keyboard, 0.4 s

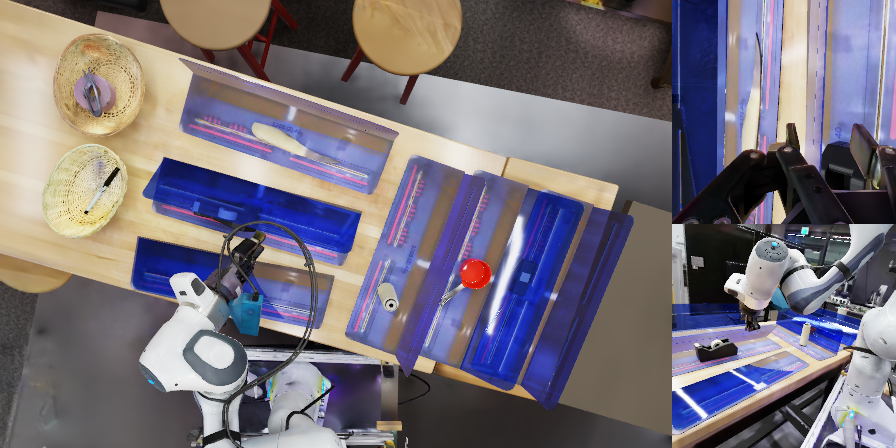R -170 966 -197, 42 72 54, -21 66 -72, 43. Camera 1101, 0 99 -16, 100 0 0

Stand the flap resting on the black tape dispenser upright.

> d6 f9 w7 x1
